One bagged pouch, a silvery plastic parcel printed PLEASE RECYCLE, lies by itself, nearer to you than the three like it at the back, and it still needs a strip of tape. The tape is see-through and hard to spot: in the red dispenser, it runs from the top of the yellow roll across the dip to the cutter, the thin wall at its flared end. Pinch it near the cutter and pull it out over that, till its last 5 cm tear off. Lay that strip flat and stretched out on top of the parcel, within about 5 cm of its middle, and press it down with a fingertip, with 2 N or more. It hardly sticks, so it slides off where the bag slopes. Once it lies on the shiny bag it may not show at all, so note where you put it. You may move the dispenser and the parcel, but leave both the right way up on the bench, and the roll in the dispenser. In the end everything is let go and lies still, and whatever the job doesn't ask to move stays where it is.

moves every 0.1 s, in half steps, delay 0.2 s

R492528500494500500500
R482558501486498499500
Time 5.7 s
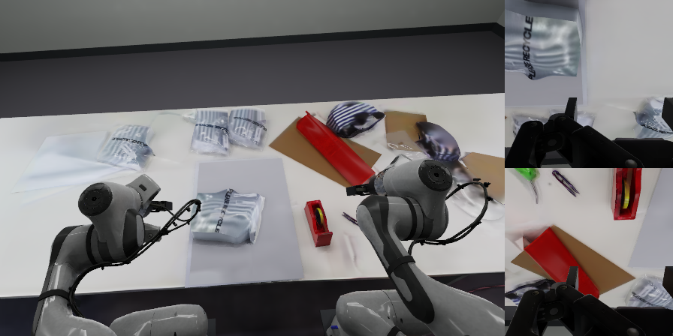C551 R583686372496587548400500492089e582644222 L408689361494589546400497494089e434642214

R476574503482498497500
R472586507480498497500
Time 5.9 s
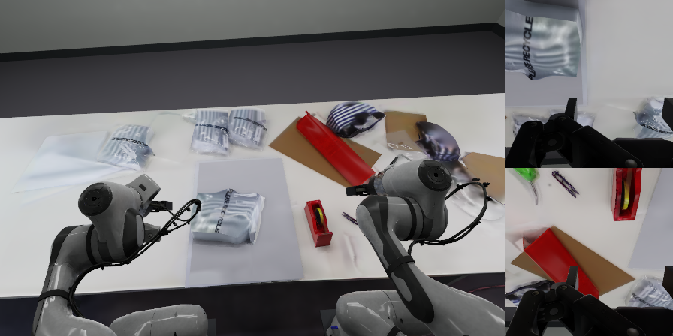C551 R583688372496588547400500492089e582643222 L408689361494589546400497494089e434642214

R469588510480498497500
R471584513482500497500
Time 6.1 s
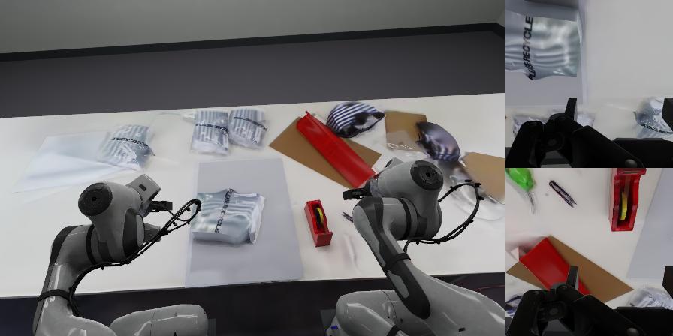C551 R581695371496591541400500490089e582641224 L408689361494589546400497494089e434642214

R471586513482500499500
R469588512482500499500
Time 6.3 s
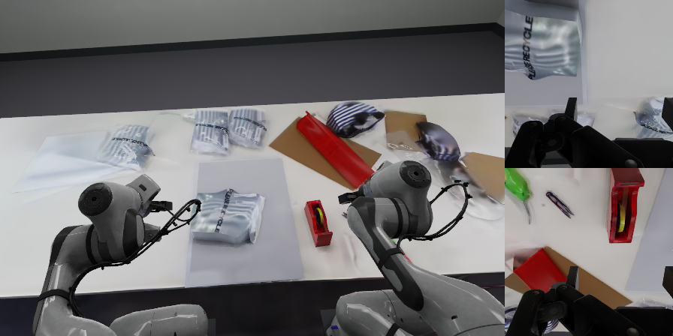C551 R579701371496593537401500489089e582638227 L408689361494589546400497494089e434642214

R469582512482500499500
R467584512482500499500
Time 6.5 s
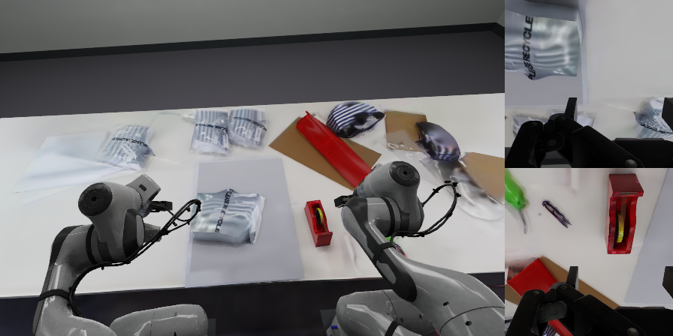C551 R577709371497595531401501488089e583634232 L408689361494589546400497494089e434642214

R465586512480500499500
R467584512482502499500
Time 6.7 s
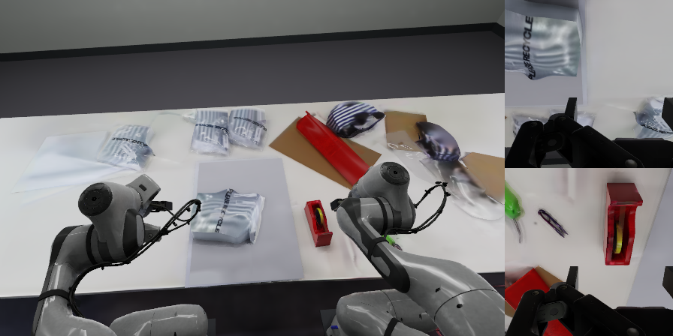C551 R575715371497596526401501487089e583630237 L408689361494589546400497494089e434642214

R467588514482502499500
R469588516484502499500
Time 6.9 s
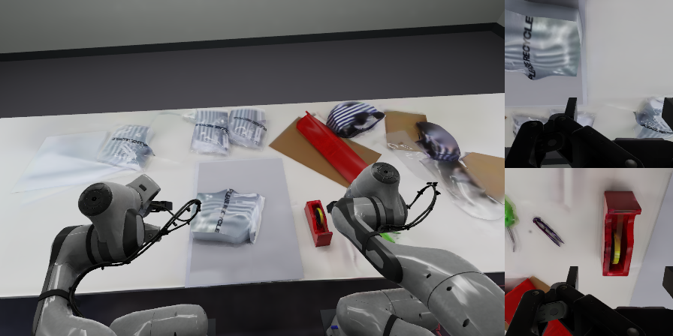C551 R573721371498598521401501487089e583627242 L408689361494589546400497494089e434642214

R471582519486502501500
R477560517490502501500
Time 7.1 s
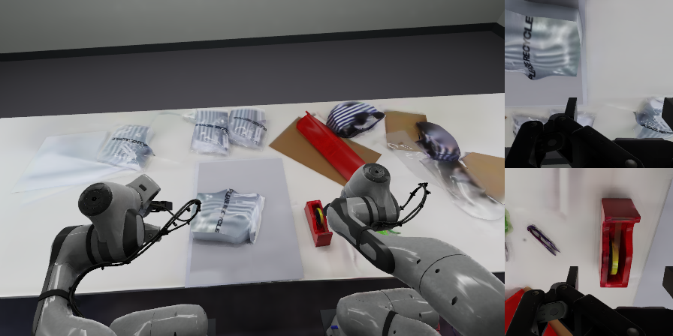C551 R572728372499599517401501486089e582623249 L408689361494589546400497494089e434642214

R481550519
R483540521
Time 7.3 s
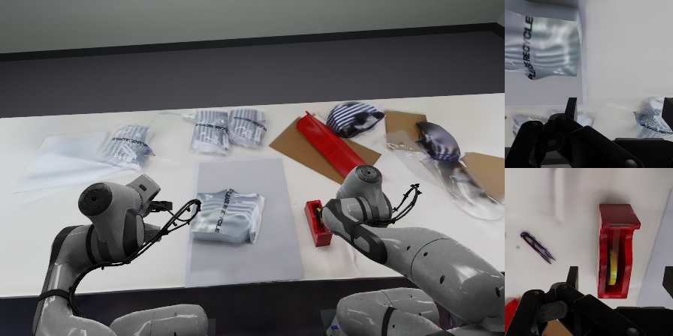C551 R570734372499599513401501486089e582621255 L408689361494589546400497494089e434642214

R483534521
R483530519
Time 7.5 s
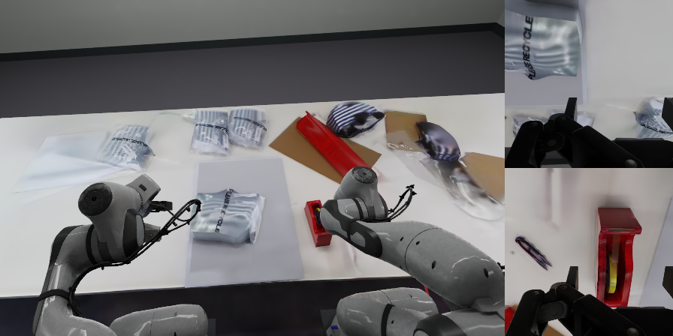C551 R570737373499599512401501486089e581619259 L408689361494589546400497494089e434642214

R483526517
R485522515
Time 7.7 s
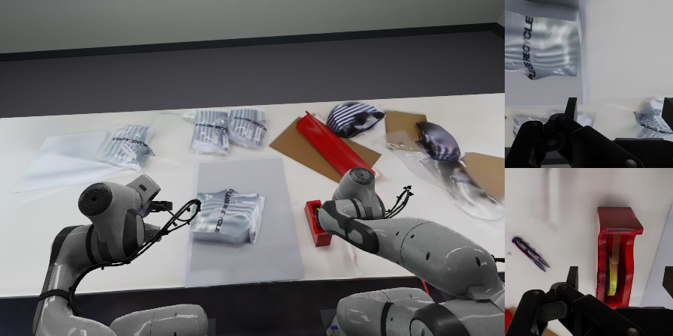C551 R569740373499599512401501486089e581618262 L408689361494589546400497494089e434642214

R485518513
R487518513
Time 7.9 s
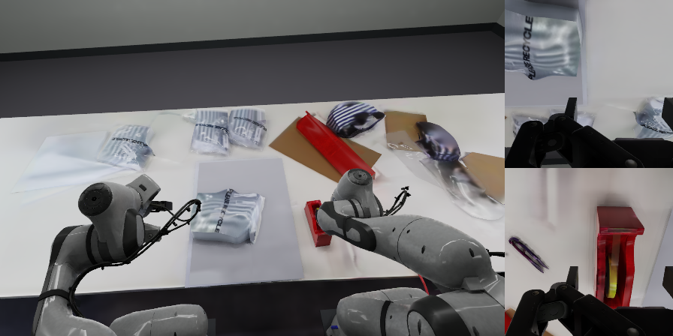C551 R569742374499599512401501485089e581618265 L408689361494589546400497494089e434642214

R487518513
R487514511
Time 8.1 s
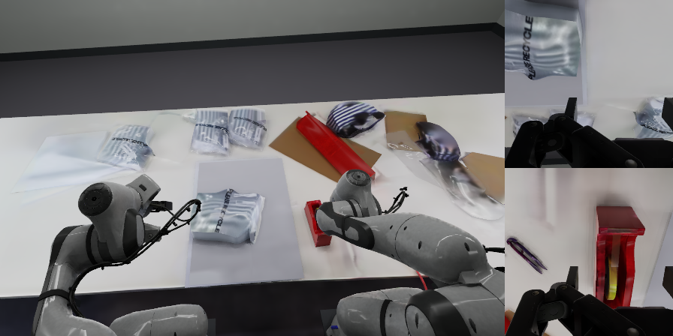C551 R568743374499599512401501485089e580617267 L408689361494589546400497494089e434642214

R488510509
R489504509
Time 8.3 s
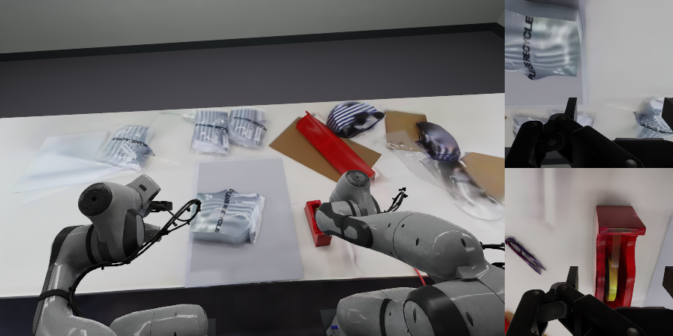C551 R568745375499599512401501485089e580617268 L408689361494589546400497494089e434642214

R490500507
R490498507
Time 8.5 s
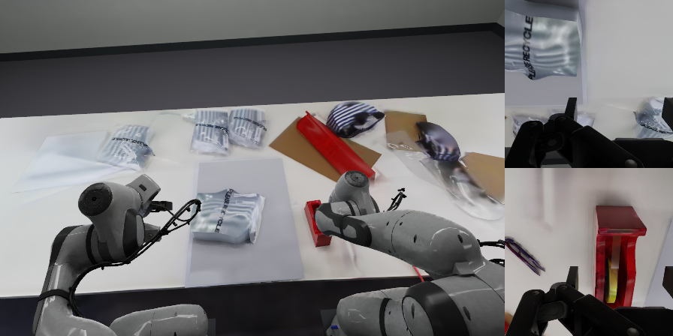C551 R568745375499599511401501485089e580617269 L408689361494589546400497494089e434642214

R490498507
R492498508
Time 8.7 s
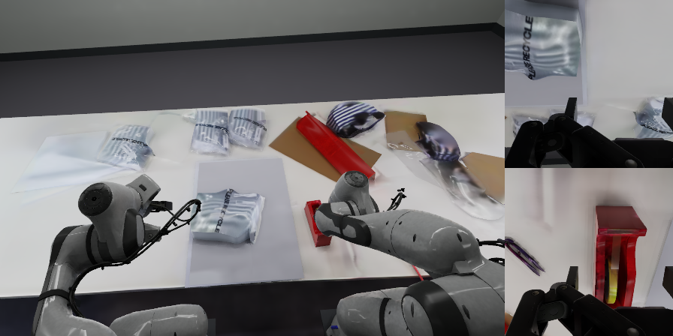C551 R568745375499599512401500486089e580617269 L408689361494589546400497494089e434642214

R496500506
hold
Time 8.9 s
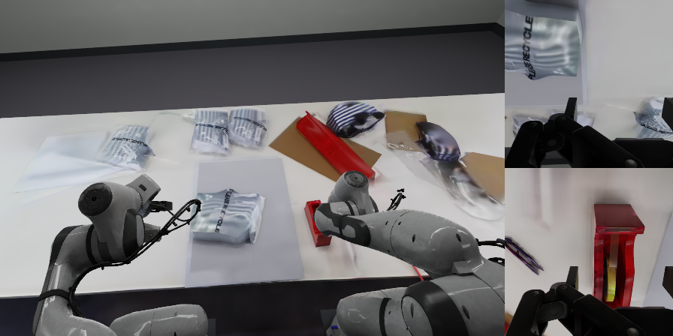C551 R567745376498599512401500487089e580617270 L408689361494589546400497494089e434642214

hold
hold
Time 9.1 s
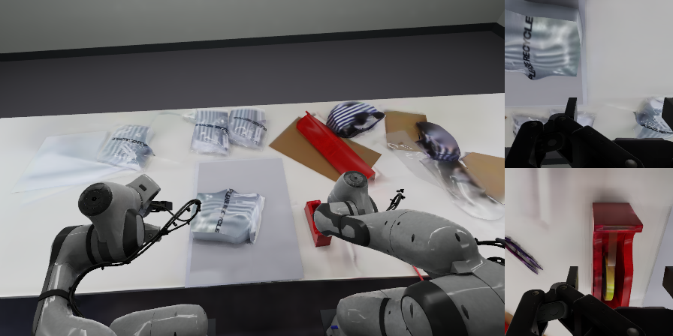C551 R567745376498599513401500487089e580617270 L408689361494589546400497494089e434642214

hold
hold
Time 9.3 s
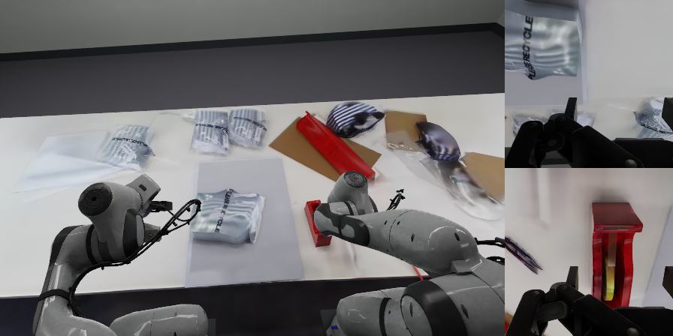C551 R567745376498599513401500487089e580617270 L408689361494589546400497494089e434642214

R500520502500500500473
R500540504500500500473
R500540502500500500477
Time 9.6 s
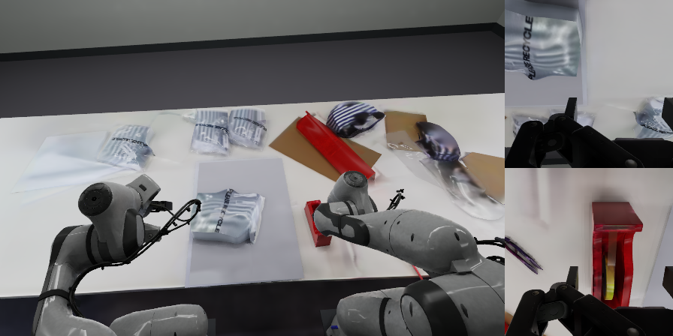C551 R567745376498599513401500487086e580617271 L408689361494589546400497494089e434642214

R500550498500500500464
R500548496500500500473
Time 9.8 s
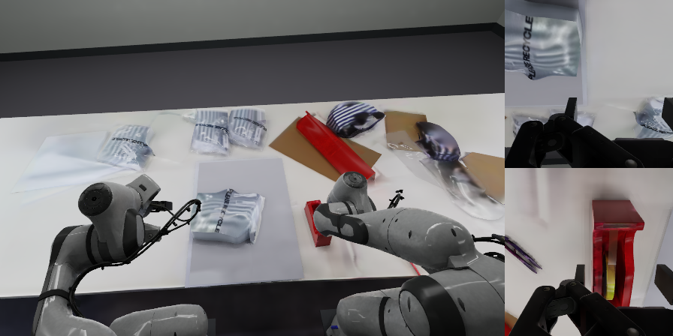C551 R566748377498599513401500487067e579616274 L408689361494589546400497494089e434642214

R500546494500500500481
R500538492500500500491
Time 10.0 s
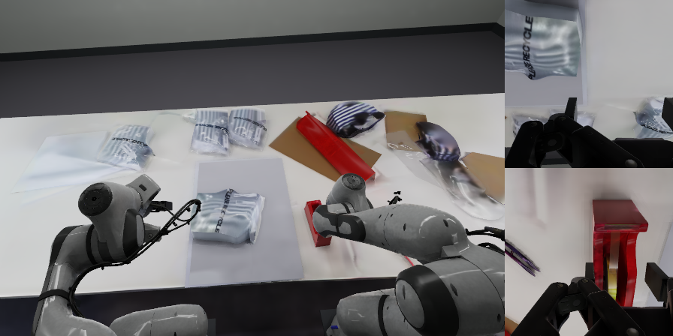C551 R566751378498599513401500487050e579616277 L408689361494589546400497494089e434642214

R500532492500500500486
R500526492500500500487
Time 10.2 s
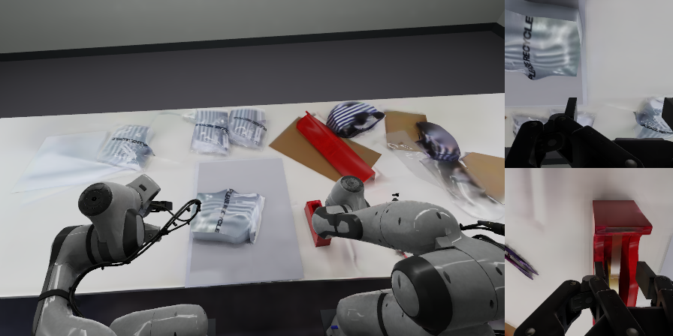C551 R566754378498599513401500487040e578616281 L408689361494589546400497494089e434642214

R501524490500500500487
R501522490
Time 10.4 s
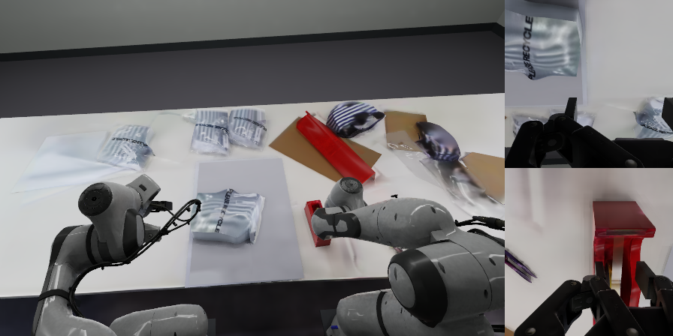C551 R566756378498599513401500487031e578616283 L408689361494589546400497494089e434642214

R501518490
R501518490
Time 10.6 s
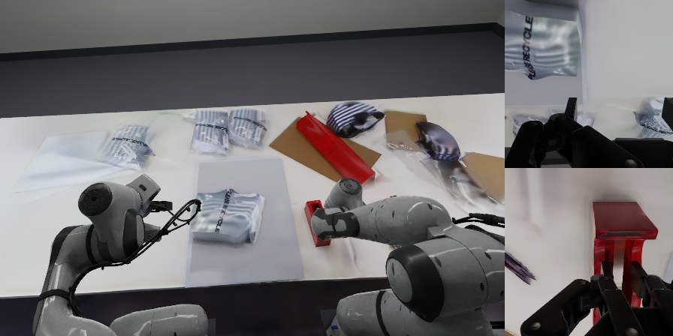C551 R566758378498599513401500487026e578616285 L408689361494589546400497494089e434642214

R501518490
R501514490
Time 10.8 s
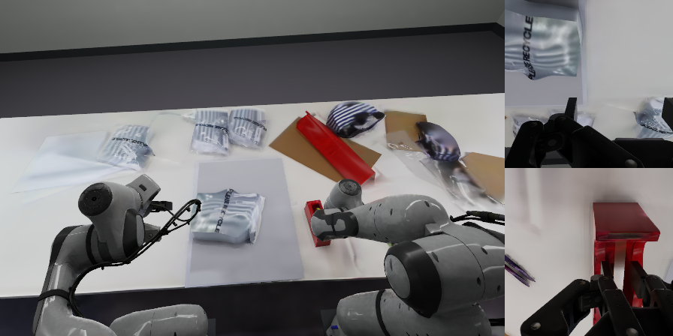C551 R566759378498599513401500487026e578616287 L408689361494589546400497494089e434642214

R501510488
R501506488
